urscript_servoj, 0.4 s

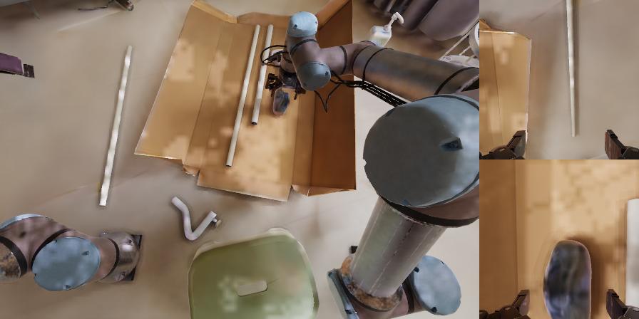R joints 104 -58 90 -124 -91 23, 615 -135 58, 4 -1 -100, 14 99 0, 86. L joints 72 -127 112 -103 -80 -15, 371 488 431, 50 2 -86, -1 100 1, 88. Camera 76 1 756, 35 4 -94, 5 -100 -2
servoj([1.8178, -1.0129, 1.5766, -2.1675, -1.5821, 0.3976]) # right
rq_move(4) # right
servoj([1.2637, -2.2248, 1.9547, -1.7940, -1.4024, -0.2613]) # left
rq_move(0) # left

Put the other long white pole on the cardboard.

servoj([1.8164, -1.0336, 1.5650, -2.1386, -1.5821, 0.3964]) # right
rq_move(3) # right
